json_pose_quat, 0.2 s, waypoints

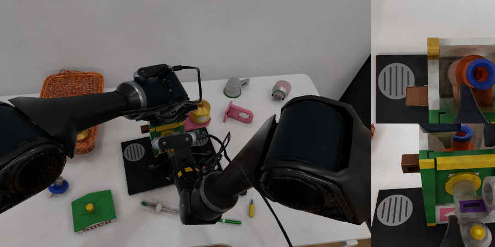R 352 -19 135, 85 13 -51, 16 -99 1, 47. L 438 1 162, 47 7 -88, 13 -99 0, 35. Camera 8 -5 695, 60 -7 -80, -11 -99 0
{"right": {"position": [0.352, -0.019, 0.135], "rotation": [0.034, -0.866, -0.072, -0.493], "gripper": 0.047}, "left": {"position": [0.438, 0.001, 0.162], "rotation": [0.017, -0.967, -0.064, -0.246], "gripper": 0.035}}

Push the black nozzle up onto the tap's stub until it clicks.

{"right": {"rotation": [0.038, -0.864, -0.066, -0.498], "gripper": 0.046}, "left": {"position": [0.440, 0.002, 0.172], "rotation": [0.017, -0.964, -0.068, -0.257]}}
